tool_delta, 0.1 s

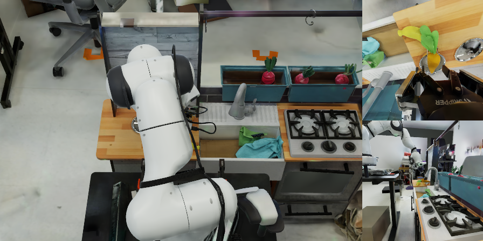R -7 1442 1114, 8 94 34, -98 1 22, 59. Camera 1508, 0 80 60, 100 0 0

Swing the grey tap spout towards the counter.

R496484424500503504460
